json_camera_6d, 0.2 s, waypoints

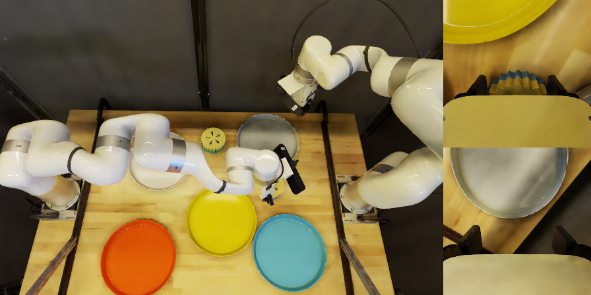R 260 -154 1056, -2 43 90, -57 -75 34, 88. L 151 156 1077, 8 40 91, -34 -85 40, 79. Camera 1057, 1 -43 -90
{"right": {"position": [0.260, -0.154, 1.056], "rotation": [-0.821, 0.509, -0.258, -0.571, -0.747, 0.341], "gripper": 0.088}, "left": {"position": [0.151, 0.156, 1.077], "rotation": [-0.938, 0.341, -0.062, -0.336, -0.851, 0.403], "gripper": 0.079}}

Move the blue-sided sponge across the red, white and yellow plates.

{"right": {"position": [0.259, -0.154, 1.056], "rotation": [-0.821, 0.512, -0.252, -0.571, -0.743, 0.349], "gripper": 0.089}, "left": {"position": [0.151, 0.155, 1.075], "rotation": [-0.936, 0.345, -0.063, -0.341, -0.853, 0.394], "gripper": 0.070}}
